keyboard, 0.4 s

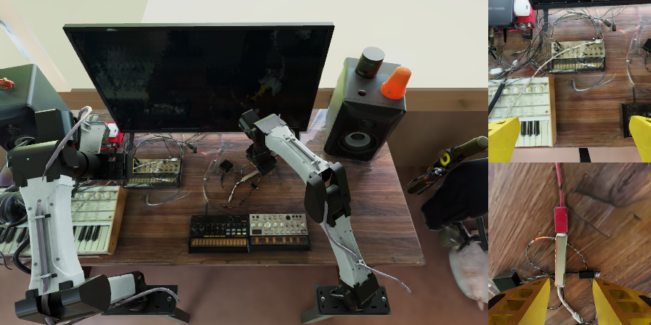R 52 861 519, -2 100 9, 63 8 -77, 37. L -351 628 381, 0 87 49, 100 0 -1, 94. Camera 936, 0 85 53, 100 0 0

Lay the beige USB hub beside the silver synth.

R> a5 f13 w1 k1 e2 x1
